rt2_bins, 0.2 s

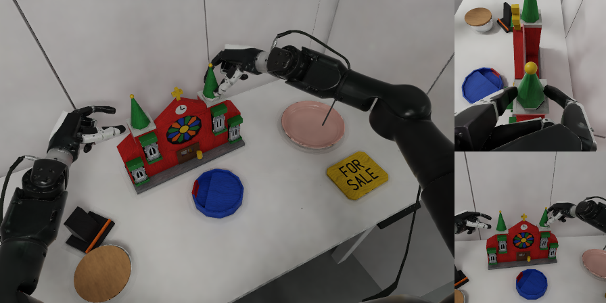R 667 -114 229, -1 72 -70, 100 2 1, 36, tips -9 121 178, -7 179 178, -9 118 108, -35 125 113, -59 129 105. L 661 138 239, 5 -96 -27, 100 5 3, 51, tips 9 113 183, 9 187 180, 12 122 112, 39 125 116, 64 129 106. Camera 92 140 789, 53 -28 -80, -46 -89 0

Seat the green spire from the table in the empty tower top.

0 129 127 124 126 128 128 216 128 128 128 128 128 128 128 128 128 128 128 128 128 128 128 128 128 128 128 128 128 115 128 128 128 128 128 128 128 128 128 128 128 128 128 128 128
